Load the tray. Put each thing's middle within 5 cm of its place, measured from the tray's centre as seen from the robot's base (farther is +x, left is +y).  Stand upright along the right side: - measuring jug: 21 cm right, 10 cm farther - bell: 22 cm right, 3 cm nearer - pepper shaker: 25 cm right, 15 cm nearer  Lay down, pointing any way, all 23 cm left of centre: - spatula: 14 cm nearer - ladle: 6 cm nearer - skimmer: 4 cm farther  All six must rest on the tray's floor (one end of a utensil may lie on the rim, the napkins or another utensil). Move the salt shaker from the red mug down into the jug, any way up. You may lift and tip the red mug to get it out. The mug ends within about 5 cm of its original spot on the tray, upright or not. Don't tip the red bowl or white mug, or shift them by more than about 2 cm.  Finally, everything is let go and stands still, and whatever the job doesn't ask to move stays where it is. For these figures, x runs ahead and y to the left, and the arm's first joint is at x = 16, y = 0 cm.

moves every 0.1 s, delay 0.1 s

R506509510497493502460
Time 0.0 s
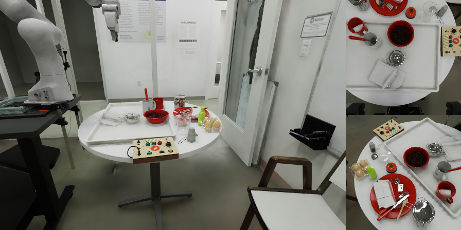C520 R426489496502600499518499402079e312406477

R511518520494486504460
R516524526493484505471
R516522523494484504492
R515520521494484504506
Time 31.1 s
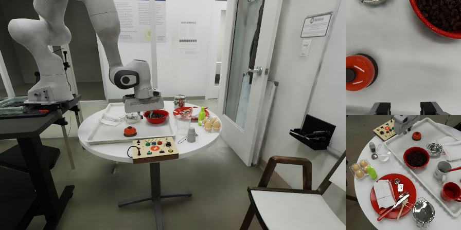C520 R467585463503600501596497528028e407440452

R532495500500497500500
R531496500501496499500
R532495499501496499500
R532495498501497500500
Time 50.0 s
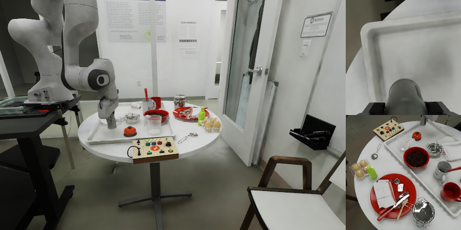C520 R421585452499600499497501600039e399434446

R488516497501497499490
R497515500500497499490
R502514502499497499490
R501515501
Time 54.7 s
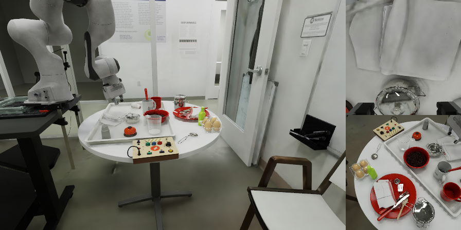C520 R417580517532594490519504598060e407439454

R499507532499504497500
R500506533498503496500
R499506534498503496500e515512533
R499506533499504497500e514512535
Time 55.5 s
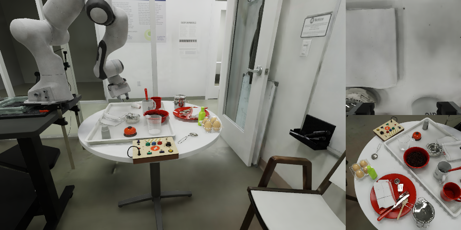C520 R418584546542590484530503595060e419451476

R499506533499504497500
R499506533498504497500e502511536
R499506533498503496500e500510539
R499506533498503496500
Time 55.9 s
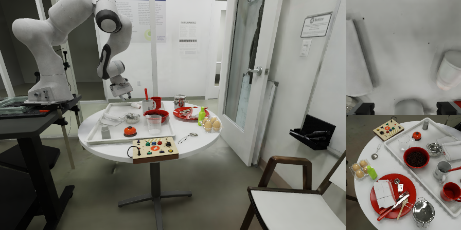C520 R419586560546587481535501594060e422458488

R499505518498502498500
R500505514499502499500
R499503515499502499500
R499503521499502498500
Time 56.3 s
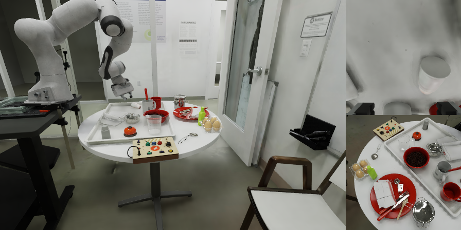C520 R419587569549585479539500592060e421461498

R497503513
R498502508499501499500
R500503506e497501511
R499503510499501500500e496502514
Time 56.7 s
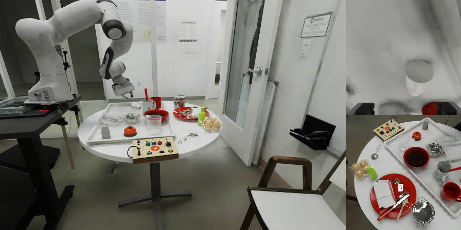C520 R419588575551583478541500591060e421463504

R497503510
R498502507499501499500
R499503504
R499503506
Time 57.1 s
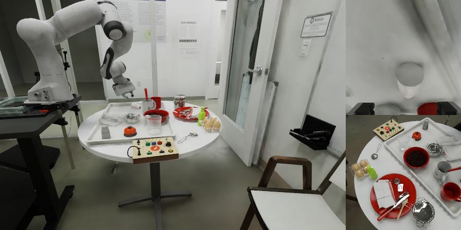C520 R419588579552582477542499591060e420464508

R499502507499500499500
R499501504
R497502500
R498502498
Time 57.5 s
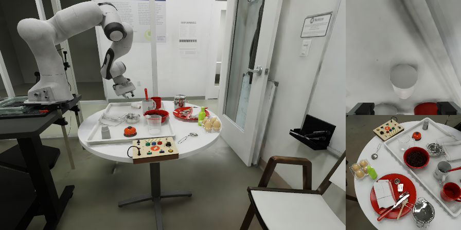C520 R419589581553582476542499591060e419465510

R499501498
R498501499
R498501499
hold
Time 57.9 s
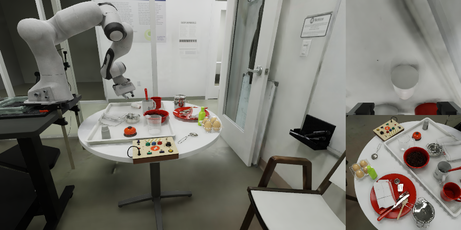C520 R419589581553582476542499591060e419465510

hold
hold
R506510498
R512519495
R514524496
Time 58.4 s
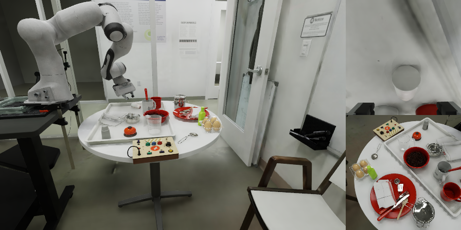C520 R420591580552582475542500591060e419466510

R510521498
R506513500
R504512500
R503511500
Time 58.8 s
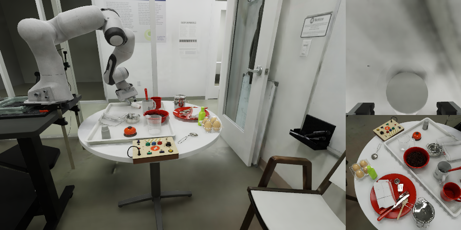C520 R424599579552582475542500591060e420472510

R502510500
R502508501
R501507501e498502506
R501506501e498501506
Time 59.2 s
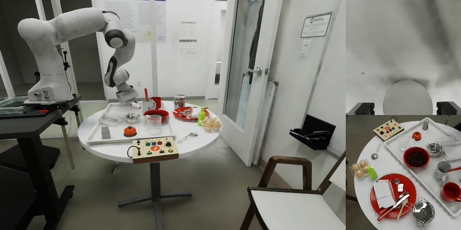C520 R424603578552582476542500591060e420475511

R501506501
R501505501
R500505500
R500503500500500500460
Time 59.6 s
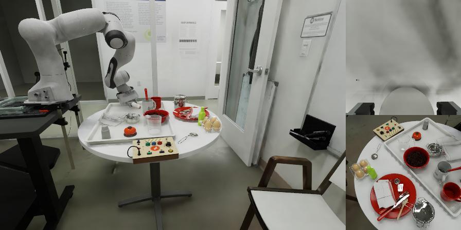C520 R424605578552582476542500591060e420475512

R501500501500500500460
R501500501500500500460
R500500500500500500463
R500500500500500500463
